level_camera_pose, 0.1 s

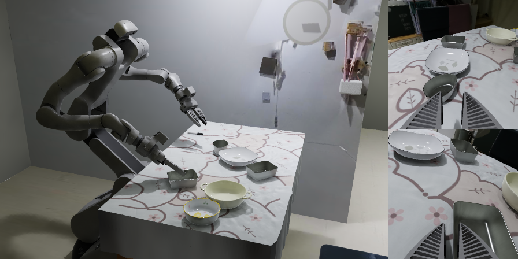R -59 807 1636, 77 63 2, 21 -23 -95, 21. L 42 703 2023, 51 56 -65, -79 0 -62, 34. Camera 842, 0 34 94, 100 0 0
R485702659577563502521477405021 L510676756551556435421500438034

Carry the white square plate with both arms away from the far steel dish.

R486701659578563502521477405022
